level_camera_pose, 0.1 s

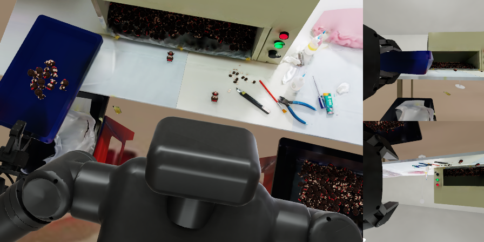R 342 936 29, 33 1 94, 1 -100 0, 107. L -486 1002 266, 26 0 97, 1 100 0, 55. Camera 1100, 0 96 27, 100 0 0
R586734257533501594501400500107 L379750317526500597501600500055

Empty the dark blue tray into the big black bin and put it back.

L392748313538498593502600501014
